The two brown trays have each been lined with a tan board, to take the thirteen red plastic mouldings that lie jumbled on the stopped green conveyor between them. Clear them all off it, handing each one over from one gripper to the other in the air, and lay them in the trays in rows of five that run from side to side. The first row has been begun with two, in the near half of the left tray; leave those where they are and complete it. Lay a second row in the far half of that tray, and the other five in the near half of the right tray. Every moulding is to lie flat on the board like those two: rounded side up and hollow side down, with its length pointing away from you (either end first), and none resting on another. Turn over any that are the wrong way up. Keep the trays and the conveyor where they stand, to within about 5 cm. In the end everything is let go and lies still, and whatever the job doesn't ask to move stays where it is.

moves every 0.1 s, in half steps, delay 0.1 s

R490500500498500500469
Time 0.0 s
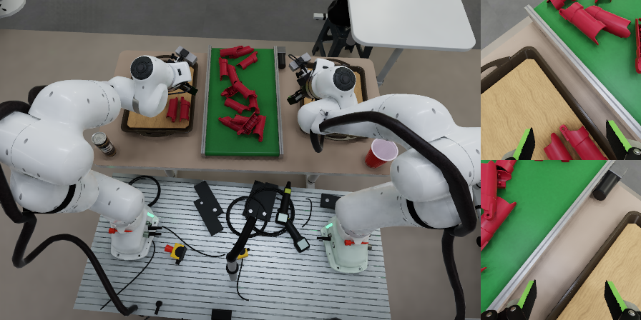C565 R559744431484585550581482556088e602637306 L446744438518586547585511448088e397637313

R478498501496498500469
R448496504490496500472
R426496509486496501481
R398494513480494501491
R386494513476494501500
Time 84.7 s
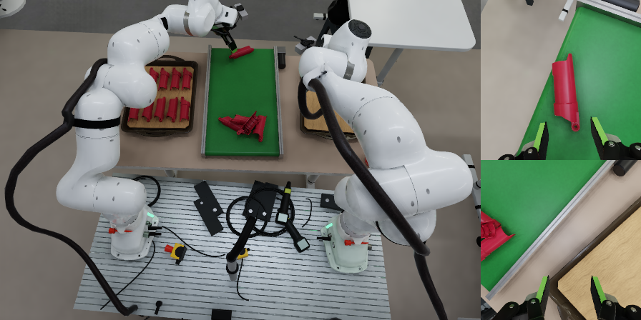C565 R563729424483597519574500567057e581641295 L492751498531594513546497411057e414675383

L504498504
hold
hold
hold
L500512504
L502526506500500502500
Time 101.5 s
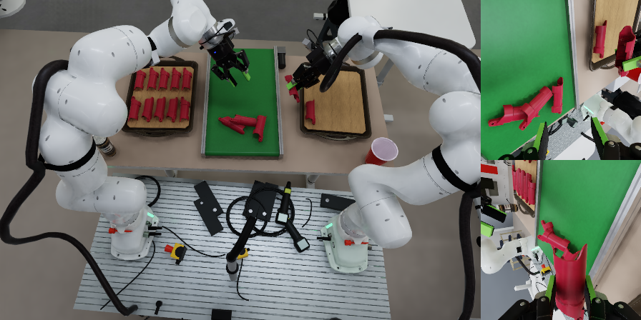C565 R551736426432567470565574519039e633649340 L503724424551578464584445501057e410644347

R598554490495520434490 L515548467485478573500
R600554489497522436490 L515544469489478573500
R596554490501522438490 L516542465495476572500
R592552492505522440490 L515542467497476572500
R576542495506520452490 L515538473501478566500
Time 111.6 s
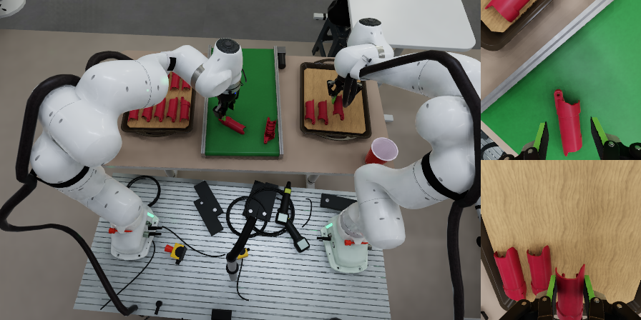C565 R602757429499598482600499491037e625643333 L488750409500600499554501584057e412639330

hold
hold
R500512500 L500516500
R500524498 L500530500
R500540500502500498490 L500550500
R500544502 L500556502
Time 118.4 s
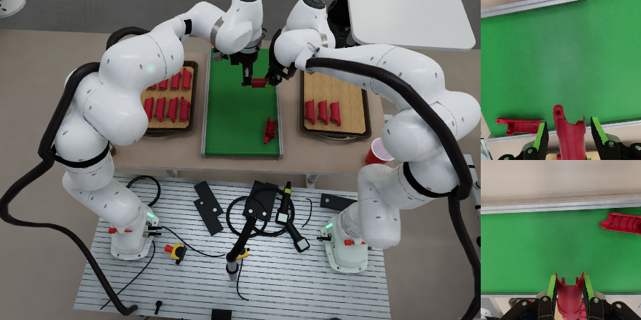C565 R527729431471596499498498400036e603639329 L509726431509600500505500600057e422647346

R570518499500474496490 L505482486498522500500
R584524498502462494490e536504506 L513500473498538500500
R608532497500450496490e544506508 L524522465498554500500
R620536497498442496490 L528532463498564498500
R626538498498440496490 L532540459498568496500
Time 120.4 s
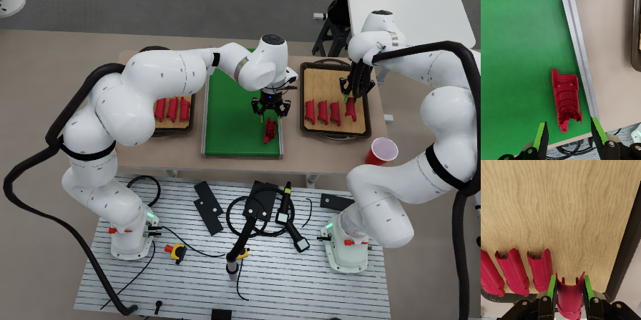C565 R615757430497594465600500491036e633650342 L530748399507597478598489482057e428650349

R502494500 L500502502
R502494500 L500504502
R502496500 L500502502
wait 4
R500512500502500498490 L502516500
R500524500 L504530498
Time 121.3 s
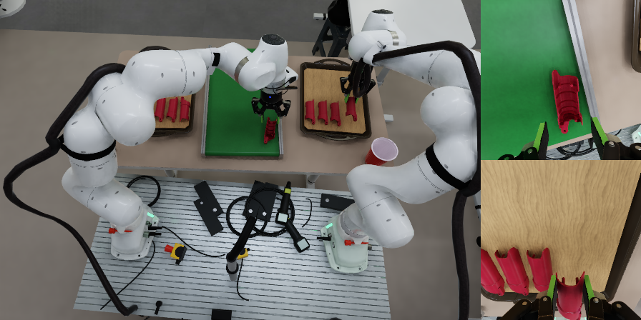C565 R615757430497594465600500491036e633650342 L530748400507597479598489482057e428651349

R500540500 L506548496
R498546502 L506554496502502498500
R498542504 L506544498
R500534504 L504536498
R502520502 L502520498
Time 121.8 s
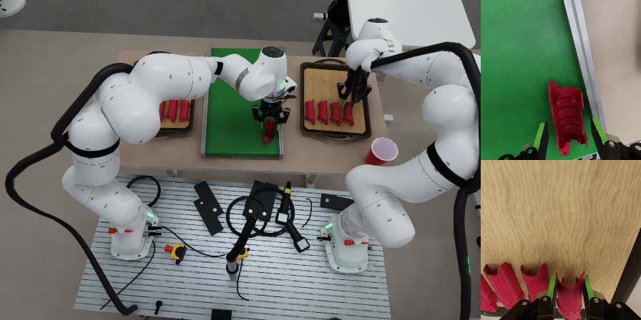C565 R615765429498594465600499491036e635652345 L531760399508598479598488481057e430653351

R500514502 L502514498
R498508502 L502504500500500500460
R498506504 L500500500500498500460
R502504502500500498514 L500500502500498500460
R504502502500500498507e492498502 L500500500500500500460
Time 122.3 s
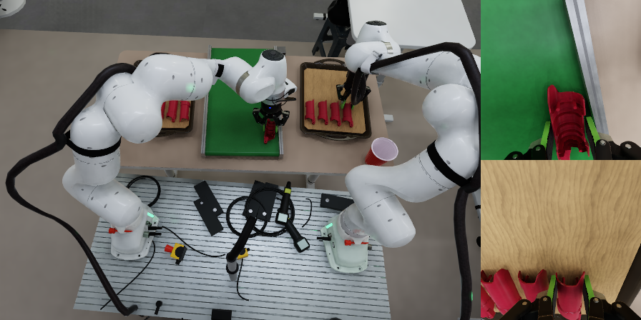C565 R615767430498594465600499491036e636653345 L531762398508598479598488482042e431654352

R502502502500500500507 L498500500500500500460
L500500500500500500460
R500488502 L498490500500500500460
R500474502 L498480500
R494452500502500502514 L498458500500502498490
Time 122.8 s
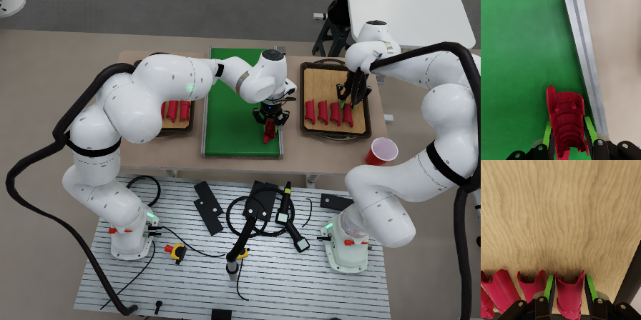C565 R615766430498594465600499491043e635652345 L531761399508598480598488482040e430653351

R488440499502500506514 L498446502
R462436498507496524512 L494438510495506484490
R440436497510494540500 L493438516493510470490
R414434496517492555500e508480446 L487440527494516452490
R398432497521490565500e532494445 L485442529495520444490
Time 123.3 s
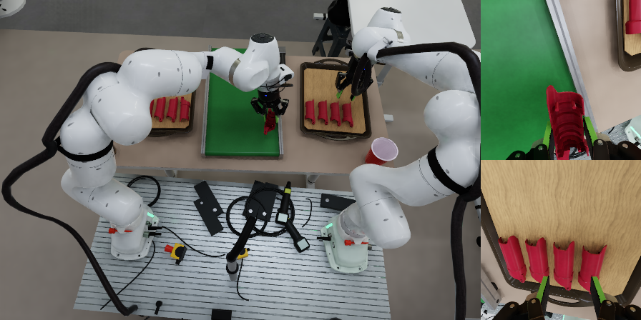C565 R605750430479593471598520495057e635649337 L530747402521595477593473476040e425649348

R386434497525492569500 L489444529497518440490
R388436497527492569500 L489446531497518440490
R390440497531494571500 L491448530501516440490
R386442497531496569500 L491450530503516438490
R384442499533498567500 L489452531505514438490
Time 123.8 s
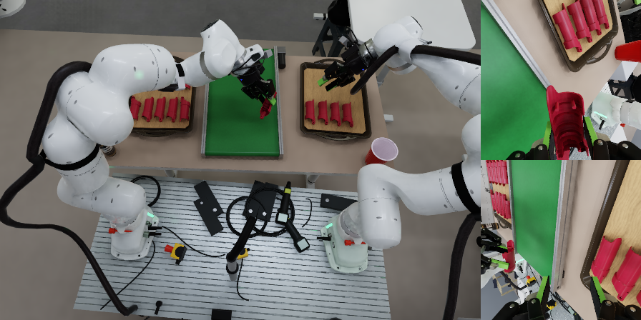C565 R577732430429569487567573515057e653657327 L528732411562573469562431463040e414644344

R386440499533498567500 L489450531505512438490
R388440501533502565500 L489450533507510440490
R390442501533504563500 L491450532509508440490
R408452502528506553500 L493460528510504448490
R424462501522504543500 L493466524508502456490
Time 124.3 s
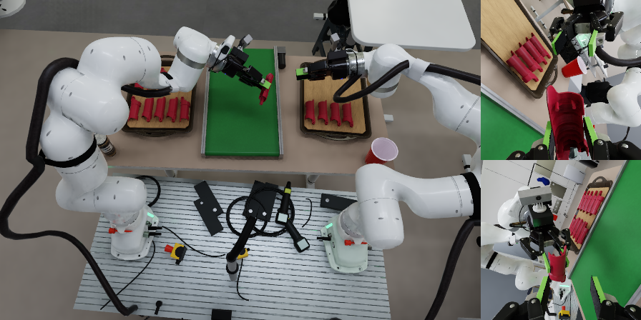C565 R548716430402520501519589541057e674683329 L525720420588534466515413453040e409645349

R454476504513504527500 L497476514505502472490
R470486501509502518500 L496482510503502482490
R488498501504502506500 L500492504502500492490
R496502498 L502494502
R498506500
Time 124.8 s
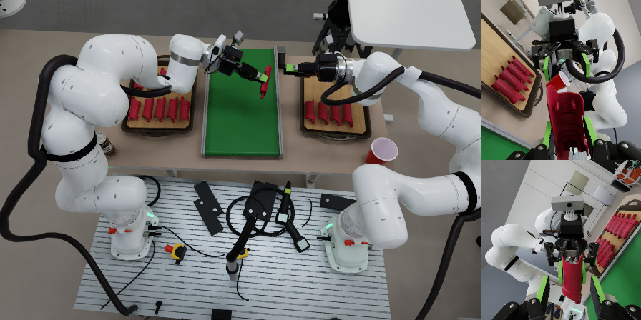C565 R539710430400501504502587550057e678700337 L524716422592517466498413450040e407647353

R498504498
R498504500
R498504500
R498504498
R498504500
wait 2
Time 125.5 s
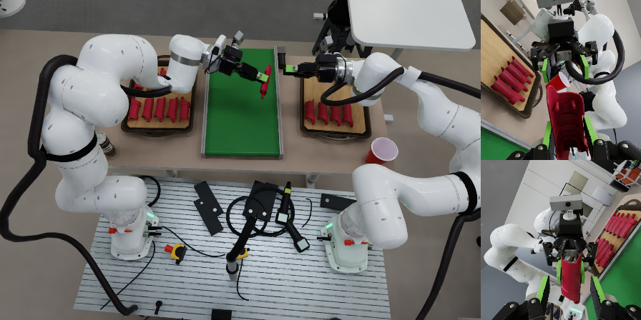C565 R539711430400501504503587550057e678700337 L524716423593517466498413450040e407647353

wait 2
R490502500500498502500
R480504499
R458506498502496508500
R446506500502494510500
R446506502500496508500
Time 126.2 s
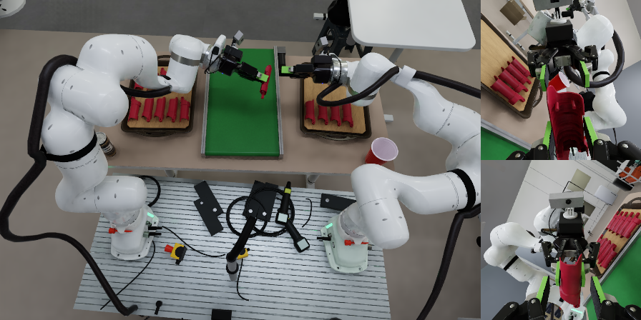C565 R534712429400499502500586550057e676702341 L524716423593517466498413450040e407647353

R456502506
R470494501
R476494497
R484496499e490488510
R488496501e492486508
